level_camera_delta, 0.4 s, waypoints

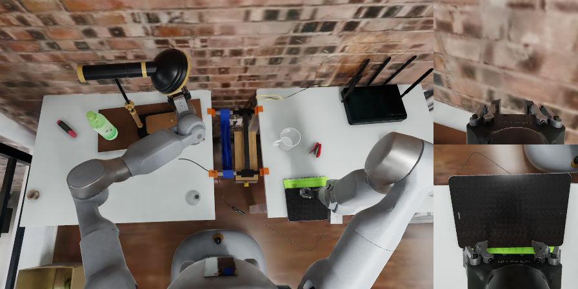R 395 1123 160, 0 97 23, -100 0 -1, 82. L -177 983 583, -30 44 85, 93 -6 36, 41. Camera 1148, 0 95 31, 100 0 0

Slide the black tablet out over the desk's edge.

R500455510501500500499 L500500500499501500502
